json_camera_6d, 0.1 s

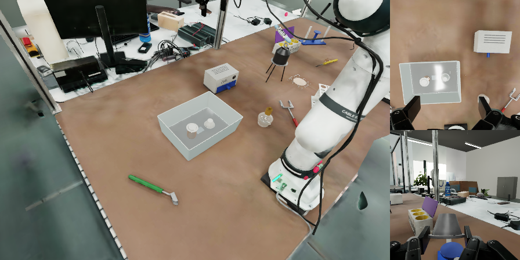R 1089 -852 1639, -100 -3 -7, -2 -77 64, 56. L 69 -437 780, -1 65 76, 80 -45 40, 89. Camera 788, 7 -65 -76
{"right": {"position": [1.089, -0.852, 1.639], "rotation": [0.079, -0.638, -0.766, -0.021, -0.769, 0.638], "gripper": 0.056}, "left": {"position": [0.069, -0.437, 0.780], "rotation": [-0.603, -0.611, 0.513, 0.798, -0.452, 0.399], "gripper": 0.089}}

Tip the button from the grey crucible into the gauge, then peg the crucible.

{"right": {"position": [1.103, -0.862, 1.649], "rotation": [0.174, -0.633, -0.754, 0.033, -0.762, 0.647], "gripper": 0.016}, "left": {"position": [0.069, -0.437, 0.780], "rotation": [-0.603, -0.611, 0.513, 0.798, -0.452, 0.399], "gripper": 0.089}}
